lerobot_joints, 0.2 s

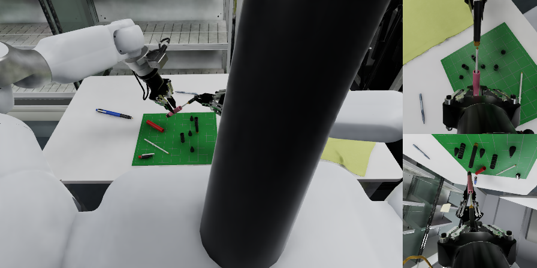R joints 23 37 -80 104 -119 -19 4, 533 45 196, 44 89 -12, -88 40 -27, 10. L joints -37 -54 77 -70 -26 -2 66, 602 127 93, 7 -34 -94, -86 45 -23, 15. Camera -102 29 688, 70 1 -71, -2 -100 -3
{"right_j1.pos": 23.1, "right_j2.pos": 36.7, "right_j3.pos": -79.6, "right_j4.pos": 104.0, "right_j5.pos": -119.1, "right_j6.pos": -18.8, "right_j7.pos": 4.0, "right_grip.pos": 12, "left_j1.pos": -36.9, "left_j2.pos": -54.1, "left_j3.pos": 77.5, "left_j4.pos": -69.9, "left_j5.pos": -26.1, "left_j6.pos": -2.4, "left_j7.pos": 65.7, "left_grip.pos": 17}

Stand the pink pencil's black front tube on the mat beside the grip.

{"right_j1.pos": 24.2, "right_j2.pos": 34.8, "right_j3.pos": -79.4, "right_j4.pos": 106.0, "right_j5.pos": -118.7, "right_j6.pos": -18.2, "right_j7.pos": 4.7, "right_grip.pos": 0, "left_j1.pos": -36.7, "left_j2.pos": -54.2, "left_j3.pos": 77.6, "left_j4.pos": -69.5, "left_j5.pos": -25.9, "left_j6.pos": -2.8, "left_j7.pos": 65.7, "left_grip.pos": 0}
